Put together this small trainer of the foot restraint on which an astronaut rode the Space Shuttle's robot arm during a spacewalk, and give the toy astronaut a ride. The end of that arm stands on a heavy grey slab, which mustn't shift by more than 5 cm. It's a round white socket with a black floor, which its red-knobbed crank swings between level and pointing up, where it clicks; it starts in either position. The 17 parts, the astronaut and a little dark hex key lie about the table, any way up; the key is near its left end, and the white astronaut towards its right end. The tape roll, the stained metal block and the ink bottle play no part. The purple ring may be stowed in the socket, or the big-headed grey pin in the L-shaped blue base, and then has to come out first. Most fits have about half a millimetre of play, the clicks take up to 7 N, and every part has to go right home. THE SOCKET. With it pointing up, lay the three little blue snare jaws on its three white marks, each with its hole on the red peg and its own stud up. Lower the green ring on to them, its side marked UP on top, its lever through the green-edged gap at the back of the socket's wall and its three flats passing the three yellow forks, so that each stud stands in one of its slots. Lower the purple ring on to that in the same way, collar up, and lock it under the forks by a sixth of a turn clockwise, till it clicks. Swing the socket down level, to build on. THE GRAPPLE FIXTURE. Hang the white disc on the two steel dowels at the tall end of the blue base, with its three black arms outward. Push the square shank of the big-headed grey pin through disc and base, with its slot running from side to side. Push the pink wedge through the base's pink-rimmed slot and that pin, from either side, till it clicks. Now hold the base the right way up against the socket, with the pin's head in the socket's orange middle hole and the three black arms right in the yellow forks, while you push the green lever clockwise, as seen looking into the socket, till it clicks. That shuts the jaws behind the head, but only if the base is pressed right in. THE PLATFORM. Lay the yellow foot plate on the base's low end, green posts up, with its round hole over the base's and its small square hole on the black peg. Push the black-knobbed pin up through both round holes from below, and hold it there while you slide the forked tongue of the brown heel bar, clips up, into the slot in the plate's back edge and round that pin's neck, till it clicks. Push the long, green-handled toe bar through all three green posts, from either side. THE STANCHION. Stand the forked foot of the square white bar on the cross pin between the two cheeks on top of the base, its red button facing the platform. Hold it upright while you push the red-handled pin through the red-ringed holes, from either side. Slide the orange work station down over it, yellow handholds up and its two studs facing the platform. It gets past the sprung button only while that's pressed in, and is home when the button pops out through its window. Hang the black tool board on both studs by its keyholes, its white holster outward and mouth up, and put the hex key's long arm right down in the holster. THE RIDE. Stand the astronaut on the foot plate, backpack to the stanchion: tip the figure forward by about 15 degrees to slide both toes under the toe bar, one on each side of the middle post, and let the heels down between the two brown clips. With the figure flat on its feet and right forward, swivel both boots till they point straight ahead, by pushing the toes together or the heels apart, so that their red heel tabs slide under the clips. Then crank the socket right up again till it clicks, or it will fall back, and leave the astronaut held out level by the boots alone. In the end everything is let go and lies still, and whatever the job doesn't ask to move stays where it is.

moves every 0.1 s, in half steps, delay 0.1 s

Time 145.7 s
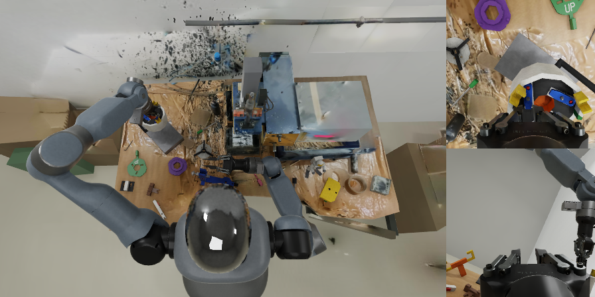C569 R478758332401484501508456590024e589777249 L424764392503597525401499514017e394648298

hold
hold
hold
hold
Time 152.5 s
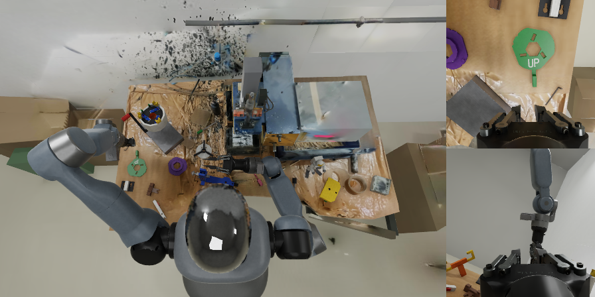C569 R478758332401484501508456590024e589777249 L389786363497596527400499493023e407636297

L491520493e482514499
L496524494
L492528495500498500500
L490528495
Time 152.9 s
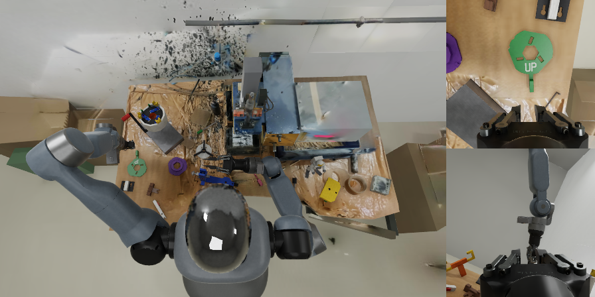C569 R478758332401484501508456590024e589777249 L387791361497596527400499492023e404639298

L490528495
L492526495500498500500
L492524495
L494518496
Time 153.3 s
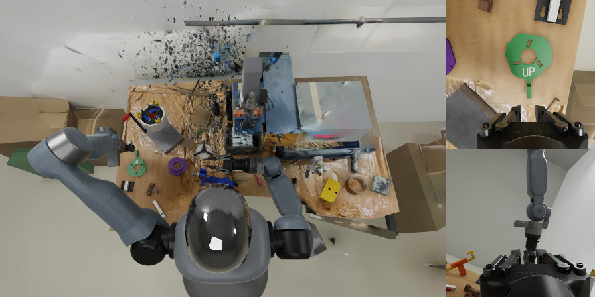C569 R478758332401484501508456590024e589777249 L386795360497596527400499490023e402642300

L494518500
L494518502
L496518502
L496516502
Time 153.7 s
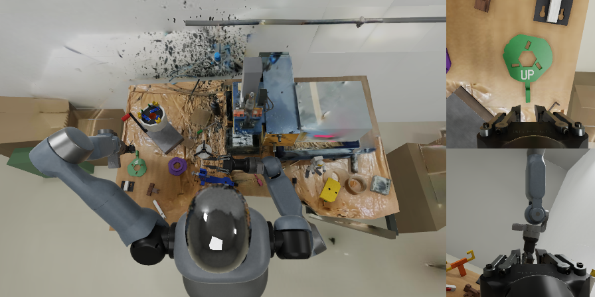C569 R478758332401484501508456590024e589777249 L385799360497596527400499490023e401645302

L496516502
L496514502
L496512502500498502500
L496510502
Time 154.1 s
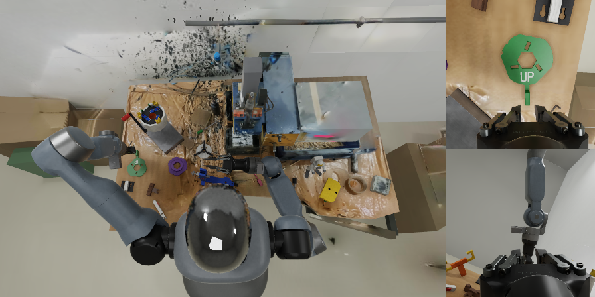C569 R478758332401484501508456590024e589777249 L385802360496596527401499490023e400647303

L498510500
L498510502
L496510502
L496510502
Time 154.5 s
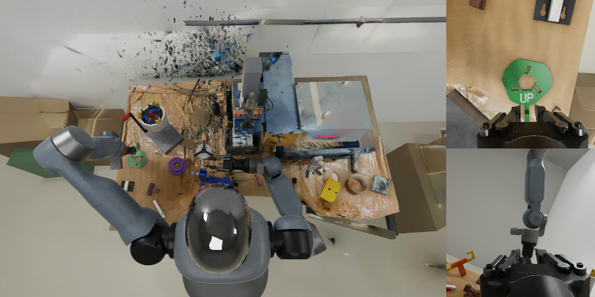C569 R478758332401484501508456590024e589777249 L385804360496596527401499489023e399649304

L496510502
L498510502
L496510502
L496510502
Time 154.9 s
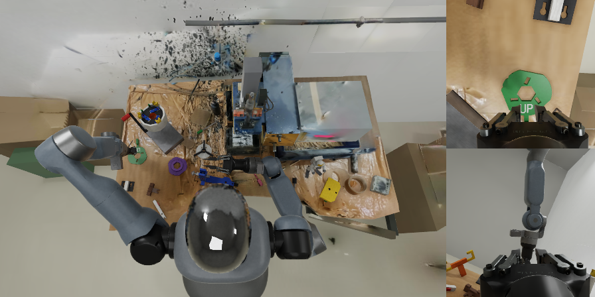C569 R478758332401484501508456590024e589777249 L384806360496596527401499489023e399650305

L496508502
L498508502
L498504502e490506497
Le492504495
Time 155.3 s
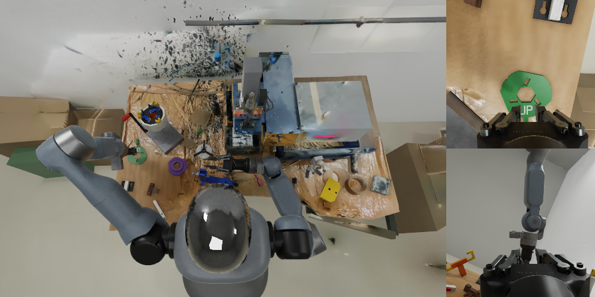C569 R478758332401484501508456590024e589777249 L384808360496596527401499489023e398651306

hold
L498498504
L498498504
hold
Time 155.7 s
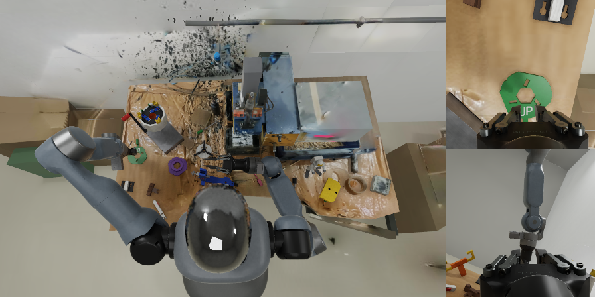C569 R478758332401484501508456590024e589777249 L384808360496596527401499489023e398652305

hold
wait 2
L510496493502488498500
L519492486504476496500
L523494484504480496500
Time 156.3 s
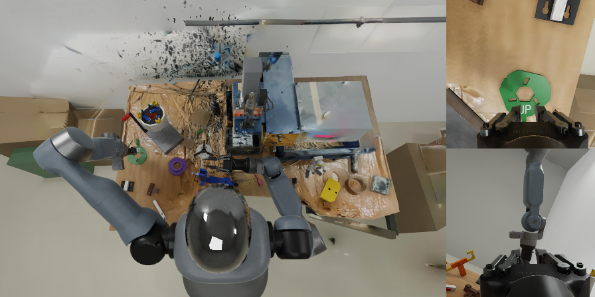C569 R478758332401484501508456590024e589777249 L385806360494596528402500480023e397651304

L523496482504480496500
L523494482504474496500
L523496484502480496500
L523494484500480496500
